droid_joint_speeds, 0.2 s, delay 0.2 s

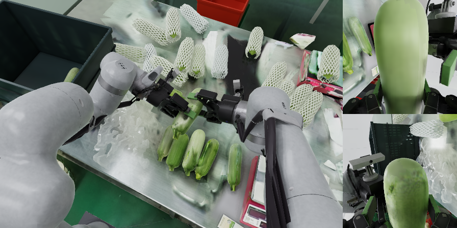R joints 6 8 10 -118 81 119 -28, 560 99 359, 7 93 -37, -3 -37 -93, 87. L joints -5 4 13 -123 -66 94 42, 510 88 345, -5 -93 -37, -6 -37 93, 65. Camera 160 -5 1032, 43 20 -88, 42 -91 0

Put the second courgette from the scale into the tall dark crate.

[-0.12, -0.13, -0.15, -0.04, -0.70, -0.06, 0.14, 0.18, 0.14, -0.09, 0.19, 0.34, 0.52, -0.06, -0.22, 0.73]
